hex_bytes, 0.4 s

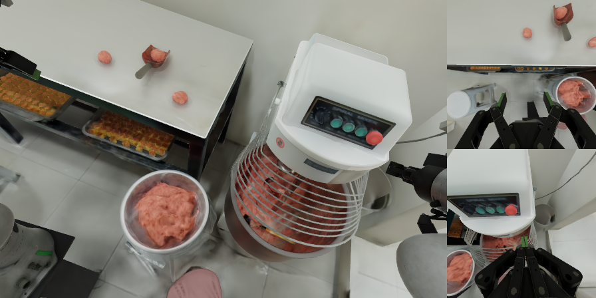R 479 431 263, 24 75 62, 94 -3 -33, 0. L -420 454 474, 10 88 46, 96 3 -26, 88. Camera 1423, 13 83 54, 99 -16 0

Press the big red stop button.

975718A167FB874808FF9800800800800800800000
